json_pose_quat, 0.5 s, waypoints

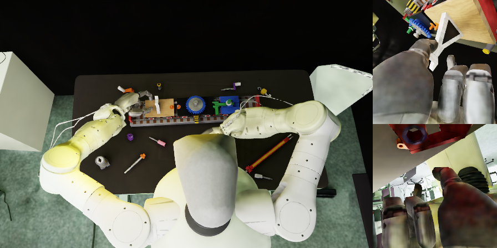R 237 -25 113, -47 26 -85, -5 -96 -26, 33, tips -33 -75 200, -29 -114 200, -15 -76 99, 4 -80 92, 22 -87 79. L 505 195 130, 1 -76 -65, 100 1 1, 30, tips -35 85 195, -33 122 194, -12 79 97, 5 80 91, 24 86 80. Camera 3 52 1301, 32 -1 -95, -7 -100 -1
{"right": {"position": [0.237, -0.025, 0.113], "rotation": [0.135, -0.961, -0.006, 0.242], "gripper": 0.033, "thumb": [-0.033, -0.075, 0.200], "index": [-0.029, -0.114, 0.200], "middle": [-0.015, -0.076, 0.099], "ring": [0.004, -0.080, 0.092], "little": [0.022, -0.087, 0.079]}, "left": {"position": [0.505, 0.195, 0.130], "rotation": [0.301, 0.640, 0.643, -0.292], "gripper": 0.030, "thumb": [-0.035, 0.085, 0.195], "index": [-0.033, 0.122, 0.194], "middle": [-0.012, 0.079, 0.097], "ring": [0.005, 0.080, 0.091], "little": [0.024, 0.086, 0.080]}}

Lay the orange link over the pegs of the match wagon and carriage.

{"right": {"position": [0.216, -0.008, 0.100], "rotation": [0.117, -0.962, -0.059, 0.239], "gripper": 0.034, "thumb": [-0.033, -0.076, 0.200], "index": [-0.029, -0.113, 0.199], "middle": [-0.015, -0.076, 0.100]}, "left": {"position": [0.506, 0.194, 0.130], "gripper": 0.032, "index": [-0.032, 0.122, 0.194]}}
